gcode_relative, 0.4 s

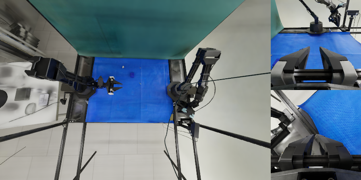R -204 -423 88, -45 24 -86, 63 77 -11, 4. L 2 99 161, 1 -100 3, -100 -1 -1, 19. Camera -163 2 786, 21 -4 -98, 2 -100 5

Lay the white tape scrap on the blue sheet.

T1 G91 G1 X14.8 Y90.9 Z20.2 A4.7 B11.9 C-12.6 S0.0
T2 G91 G1 X0.1 Y-13.5 Z-1.8 A0.0 B0.0 C0.0 S18.1
